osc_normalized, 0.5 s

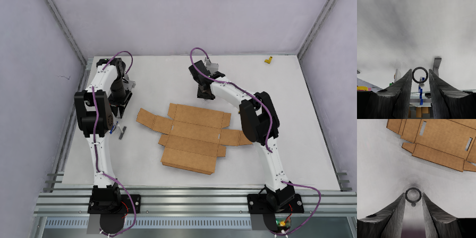R 482 -73 35, 57 -12 -81, -21 -98 0, 23. L 380 325 48, -15 5 -99, -27 -96 -1, 23. Camera -167 21 946, 50 4 -87, 0 -100 -4

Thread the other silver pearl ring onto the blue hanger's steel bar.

[0.000, 0.000, -0.032, 0.000, 0.000, 0.000, 1.00, 0.000, 0.000, 0.000, 0.000, 0.000, 0.000, 1.00]
